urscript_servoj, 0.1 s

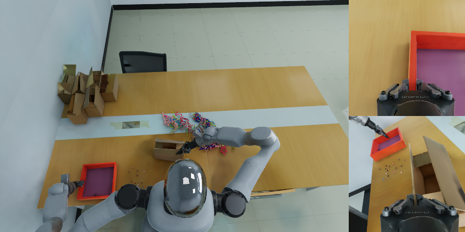R joints -146 -58 72 97 88 -6 -36, 364 25 159, -21 72 -66, 93 -5 -36, 7. L joints 151 -37 -77 -86 -64 25 25, 162 676 23, 42 2 -91, 18 -98 6, 15. Camera -143 36 1455, 53 2 -85, 6 -100 2
servoj([-2.5504, -1.0199, 1.2644, 1.6886, 1.5375, -0.1093, -0.6229]) # right
rq_move(238) # right
servoj([2.6385, -0.6419, -1.3494, -1.5005, -1.1190, 0.4293, 0.4305]) # left
rq_move(218) # left

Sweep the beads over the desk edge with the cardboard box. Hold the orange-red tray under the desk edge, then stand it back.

servoj([-2.5512, -1.0194, 1.2645, 1.6887, 1.5372, -0.1073, -0.6223]) # right
rq_move(255) # right
servoj([2.6375, -0.6433, -1.3495, -1.5029, -1.1173, 0.4302, 0.4275]) # left
rq_move(255) # left
